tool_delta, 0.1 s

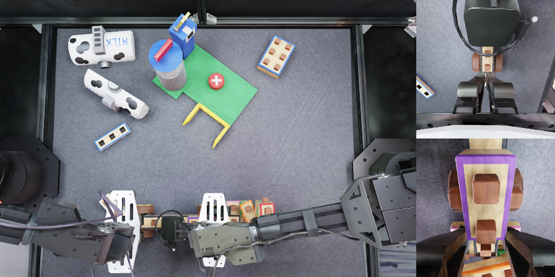R 37 788 -109, 20 98 1, 0 -1 100, 31. L -156 721 -105, 2 100 0, 2 0 -100, 0. Camera 844, 0 99 12, 100 0 0

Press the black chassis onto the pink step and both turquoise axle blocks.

R501502499500500499469 L496501511501497501500
